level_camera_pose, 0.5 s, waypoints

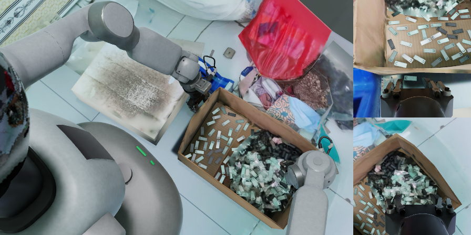R 353 1153 114, 7 100 2, 27 0 -96, 69. L 104 1337 408, 26 94 -21, -61 -1 -79, 44. Camera 1355, 0 96 27, 100 0 0
R588788278507600502527500404069 L526834352526594479439499421044

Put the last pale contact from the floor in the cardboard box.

R588788278507600502527500404070 L527838353527594480440500420045
